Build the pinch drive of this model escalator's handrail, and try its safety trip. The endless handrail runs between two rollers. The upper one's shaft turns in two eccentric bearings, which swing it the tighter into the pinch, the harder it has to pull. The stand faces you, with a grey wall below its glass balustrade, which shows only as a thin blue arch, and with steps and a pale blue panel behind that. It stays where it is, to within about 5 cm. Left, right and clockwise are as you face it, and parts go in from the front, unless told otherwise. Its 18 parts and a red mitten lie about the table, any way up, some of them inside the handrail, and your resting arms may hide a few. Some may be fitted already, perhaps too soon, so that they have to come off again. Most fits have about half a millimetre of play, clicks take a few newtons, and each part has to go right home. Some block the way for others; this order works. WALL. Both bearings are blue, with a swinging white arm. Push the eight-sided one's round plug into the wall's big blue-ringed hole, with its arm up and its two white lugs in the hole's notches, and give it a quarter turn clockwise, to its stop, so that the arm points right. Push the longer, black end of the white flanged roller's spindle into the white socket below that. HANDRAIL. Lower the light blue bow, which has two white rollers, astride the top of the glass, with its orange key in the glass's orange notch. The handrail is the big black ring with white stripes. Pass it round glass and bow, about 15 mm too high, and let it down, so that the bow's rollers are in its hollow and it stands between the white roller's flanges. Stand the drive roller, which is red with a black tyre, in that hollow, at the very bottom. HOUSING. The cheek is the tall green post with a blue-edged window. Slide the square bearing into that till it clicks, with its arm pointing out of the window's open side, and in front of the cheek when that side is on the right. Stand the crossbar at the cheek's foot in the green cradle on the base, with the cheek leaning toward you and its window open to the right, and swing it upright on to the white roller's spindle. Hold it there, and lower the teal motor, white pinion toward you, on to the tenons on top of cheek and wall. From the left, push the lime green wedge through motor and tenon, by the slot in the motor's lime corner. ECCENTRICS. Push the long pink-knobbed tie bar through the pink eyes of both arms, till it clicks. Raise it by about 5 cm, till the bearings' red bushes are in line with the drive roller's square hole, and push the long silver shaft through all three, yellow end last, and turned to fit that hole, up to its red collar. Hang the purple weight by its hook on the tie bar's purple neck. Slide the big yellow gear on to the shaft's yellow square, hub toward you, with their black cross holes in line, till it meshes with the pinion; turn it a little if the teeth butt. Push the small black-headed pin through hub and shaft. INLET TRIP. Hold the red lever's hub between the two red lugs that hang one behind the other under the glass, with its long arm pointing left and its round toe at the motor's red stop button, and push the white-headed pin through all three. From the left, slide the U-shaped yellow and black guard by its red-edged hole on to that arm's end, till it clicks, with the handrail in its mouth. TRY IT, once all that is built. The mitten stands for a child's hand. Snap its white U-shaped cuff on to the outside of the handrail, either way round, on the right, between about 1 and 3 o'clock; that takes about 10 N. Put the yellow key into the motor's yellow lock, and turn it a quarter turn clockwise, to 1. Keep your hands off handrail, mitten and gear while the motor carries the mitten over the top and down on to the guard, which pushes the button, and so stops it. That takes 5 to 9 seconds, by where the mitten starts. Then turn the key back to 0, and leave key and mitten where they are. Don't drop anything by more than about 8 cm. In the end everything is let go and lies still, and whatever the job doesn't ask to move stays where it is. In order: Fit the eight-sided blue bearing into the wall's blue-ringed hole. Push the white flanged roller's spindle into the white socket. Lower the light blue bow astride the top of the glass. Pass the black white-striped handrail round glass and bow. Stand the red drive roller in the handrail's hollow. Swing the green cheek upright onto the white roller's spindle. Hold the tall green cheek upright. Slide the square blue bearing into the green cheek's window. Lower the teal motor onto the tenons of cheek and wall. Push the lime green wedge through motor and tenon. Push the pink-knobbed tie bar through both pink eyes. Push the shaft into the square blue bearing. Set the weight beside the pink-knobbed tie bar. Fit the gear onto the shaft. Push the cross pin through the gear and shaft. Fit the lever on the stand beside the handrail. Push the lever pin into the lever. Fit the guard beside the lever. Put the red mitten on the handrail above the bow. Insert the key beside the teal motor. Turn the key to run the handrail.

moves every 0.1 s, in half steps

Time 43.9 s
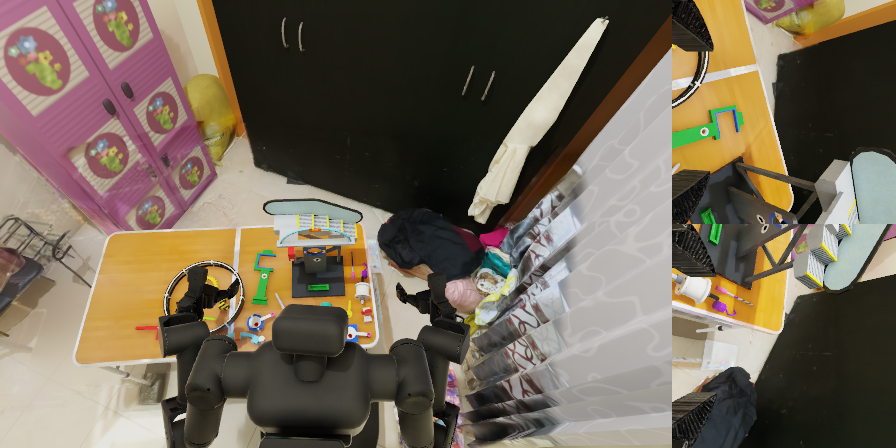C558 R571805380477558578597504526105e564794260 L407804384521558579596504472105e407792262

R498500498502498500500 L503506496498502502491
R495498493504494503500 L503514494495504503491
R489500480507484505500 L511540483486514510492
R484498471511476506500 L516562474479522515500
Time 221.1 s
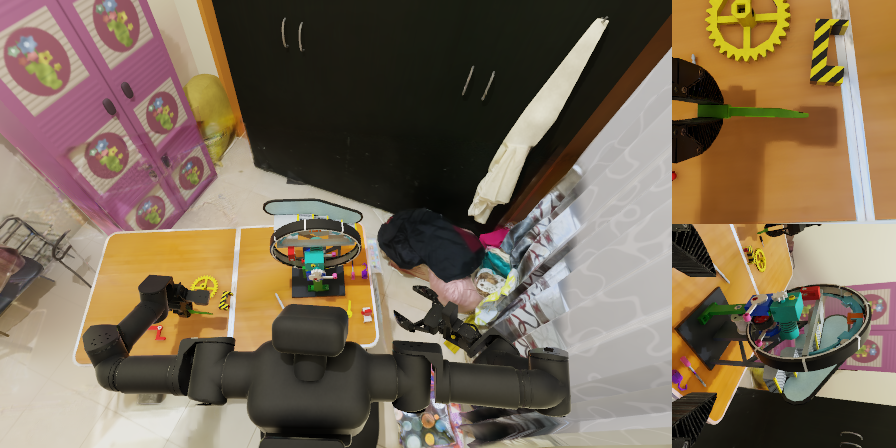C558 R557801362427526563565500576106e621720280 L359865368496600501493500400014e361750298

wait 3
L508500499
L518500501500498500490
L550500502500494500490
L581502502500490500490
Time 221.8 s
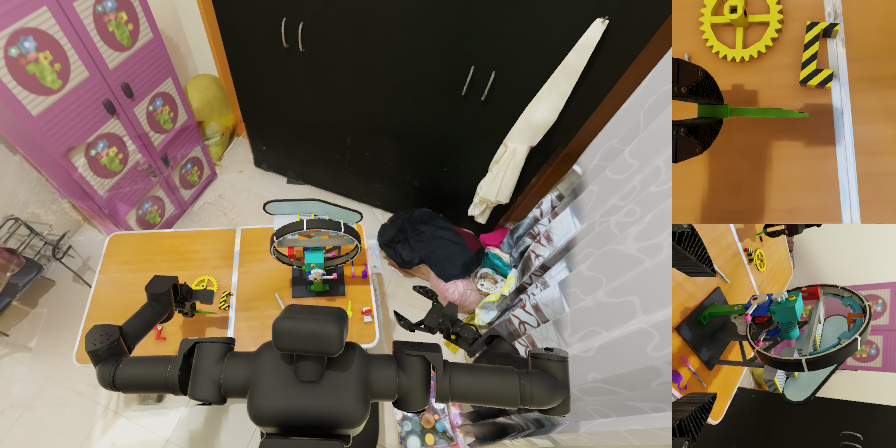C558 R557801362427526563565500576106e621720280 L365864369495600500498500400014e362752298

L613504503500490498490
L623504505500490498490
L633504506500488498490
L634500510500488498490
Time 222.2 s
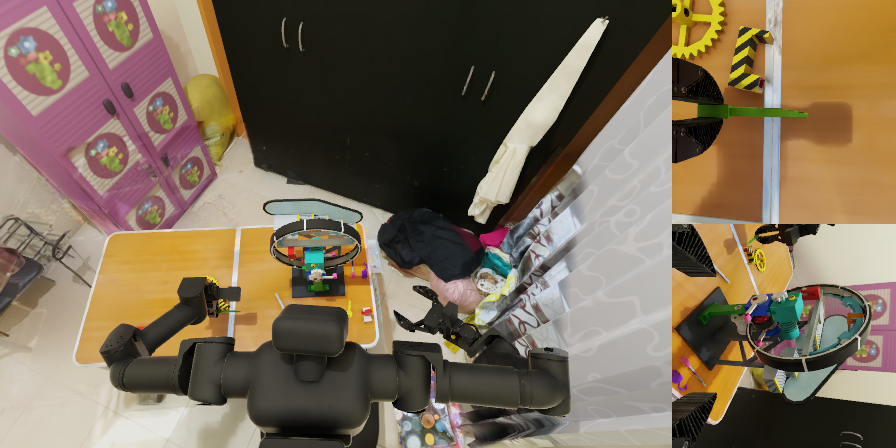C558 R557801362427526563565500576106e621720280 L389866369495600499507500400014e367761300

L626500509500490498490
L612500511502490498490e552568520
L584510509502492498490e546554515
L560520503500494498490
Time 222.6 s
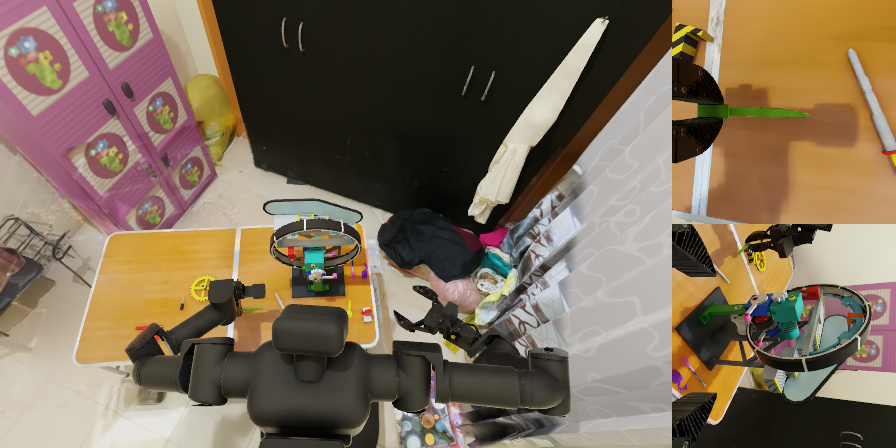C558 R557801362427526563565500576106e621720280 L409867370495600499514500401014e376773303

L526530504
L510540503
L498544502
L500546500
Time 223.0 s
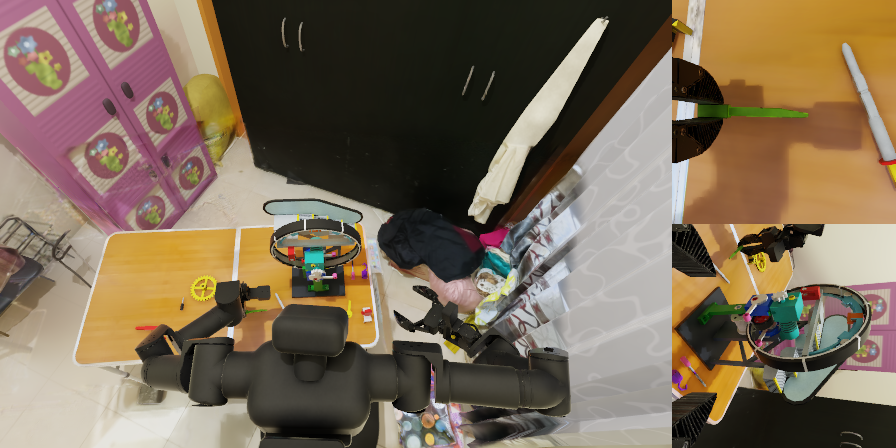C558 R557801362427526563565500576106e621720280 L411875371495600500515501401014e380778304

L500540498
L501532496
L498520498
L500512498
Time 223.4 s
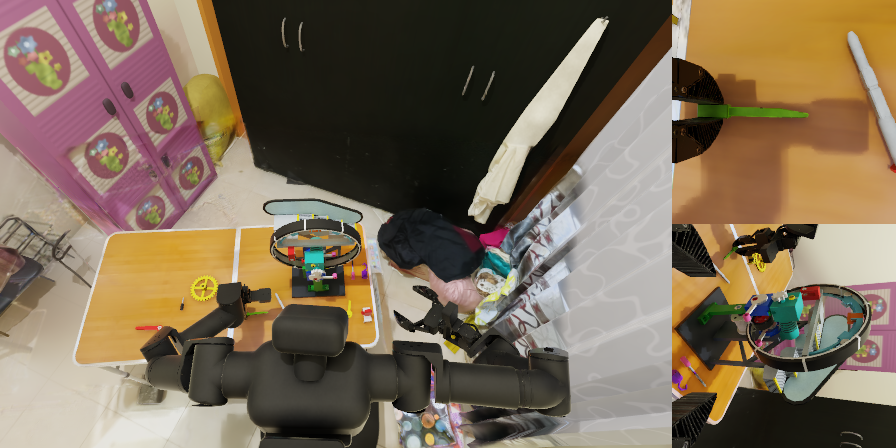C558 R557801362427526563565500576106e621720280 L411880370495600499515500401014e382780304

L500504498
hold
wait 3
L500500500500500500524
L500500500500500500524
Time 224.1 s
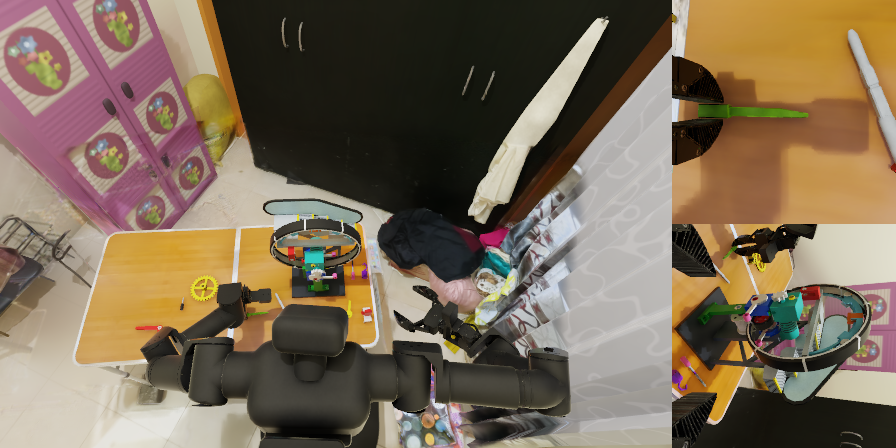C558 R557801362427526563565500576106e621720280 L411881370495600499515500401022e382780304

L500500500500500500520
L500500500500500500508
hold
hold
